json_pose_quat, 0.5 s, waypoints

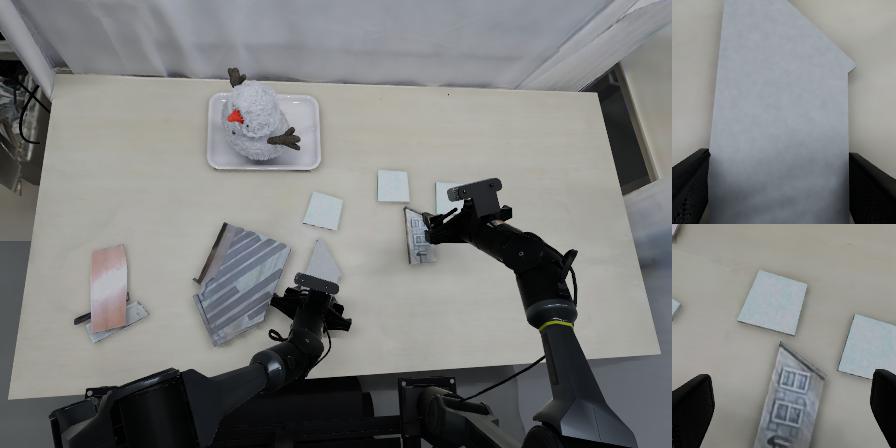R 364 -311 186, 54 16 -83, 30 -95 1, 83. L 216 -66 21, 47 -17 -87, -32 -95 1, 71. Camera 154 -1 871, 25 -13 -96, -1 -99 13
{"right": {"position": [0.364, -0.311, 0.186], "rotation": [0.040, -0.945, -0.145, -0.291], "gripper": 0.083}, "left": {"position": [0.216, -0.066, 0.021], "rotation": [0.046, 0.953, -0.158, 0.254], "gripper": 0.071}}

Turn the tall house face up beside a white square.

{"right": {"position": [0.364, -0.308, 0.194], "rotation": [0.042, -0.943, -0.140, -0.300]}, "left": {"rotation": [0.046, 0.953, -0.159, 0.254], "gripper": 0.030}}
